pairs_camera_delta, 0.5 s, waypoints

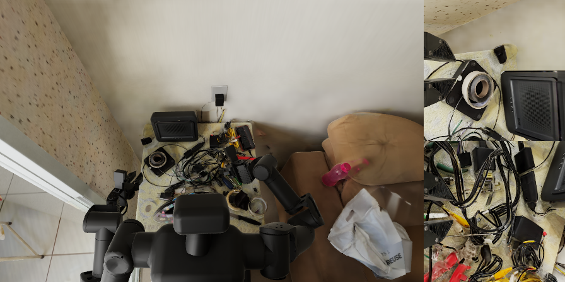R 70 140 1351, -33 4 94, 86 -40 32, 30. L -362 166 1261, 15 -40 90, 98 16 -9, 26. Camera 1302, 0 -48 -87

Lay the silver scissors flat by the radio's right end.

R: position x=+0 y=+0 z=+0 grip=+1 | L: position x=-2 y=+6 z=-10 rotation rx=+0.7 ry=-0.4 rz=-0.8 grip=+1
